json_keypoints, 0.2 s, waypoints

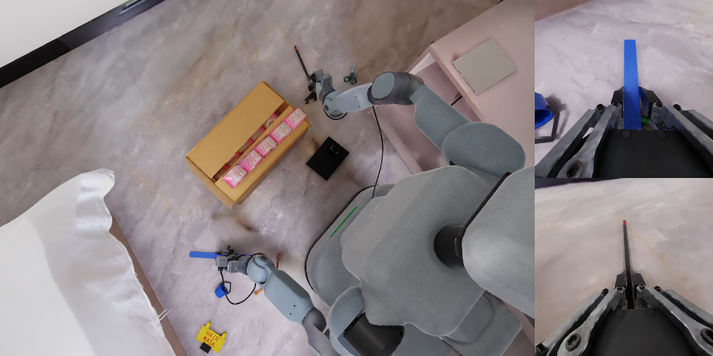R 585 -476 14, 69 -37 -62, -46 -89 0, 9. L 332 481 19, 55 43 -72, 62 -79 0, 26. Camera 289 177 1285, 9 -10 -99, -75 -66 0
{"right": {"points": [501.6, -432.6, 88.6, 591.5, -463.7, 14.1, 578.2, -489.2, 14.2]}, "left": {"points": [266.8, 429.8, 105.2, 346.4, 463.1, 18.7, 318.2, 499.2, 18.8]}}

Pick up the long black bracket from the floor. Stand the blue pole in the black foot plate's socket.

{"right": {"points": [504.4, -432.7, 124.9, 592.7, -467.8, 51.0, 583.5, -485.5, 51.1]}, "left": {"points": [267.9, 432.1, 141.7, 339.6, 476.3, 55.6, 327.1, 491.9, 55.6]}}
